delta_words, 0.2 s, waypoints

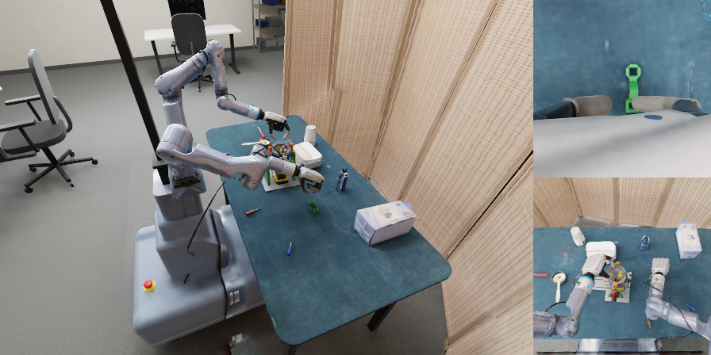R 194 788 821, -1 100 2, 98 1 21, 20, tips -7 110 107, -24 130 133, -28 82 82, -48 88 81, -64 89 70. L 59 632 1030, 15 81 -57, 96 1 26, 31, tips -17 105 109, -2 132 135, 8 89 66, 27 85 67, 45 85 61. Camera 873, -1 65 76, 100 1 0

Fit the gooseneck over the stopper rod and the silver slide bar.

R right 6 down 12 near 4 tipnear 1 open 7t500500500i500500500 L right 3 down 3 near 11 tipaway 0 open 7t500500500i500499500r500500500
